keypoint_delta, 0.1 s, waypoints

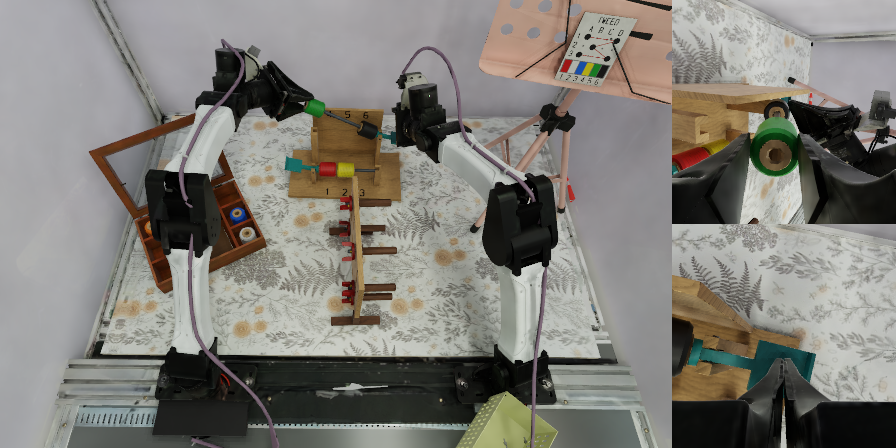R 168 764 703, -18 58 80, 98 0 22, 0. L -73 672 718, 69 39 61, 47 -88 2, 37. Camera 896, 1 87 50, 100 -1 0

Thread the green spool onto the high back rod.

R501504497501509494501509494 L502503501495513497509486498
